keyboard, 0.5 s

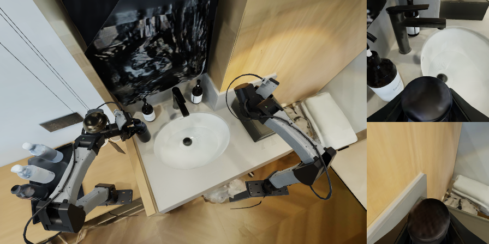R 368 642 496, 63 26 73, 75 1 -66, 35. L -209 735 374, 80 40 45, 50 -1 -87, 42. Camera 889, 0 89 46, 100 0 0

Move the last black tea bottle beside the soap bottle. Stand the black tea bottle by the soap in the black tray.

R> a63 r37 s9 q13 j1 x35 L> a23 r55 s8 i3 q5 l2 x42
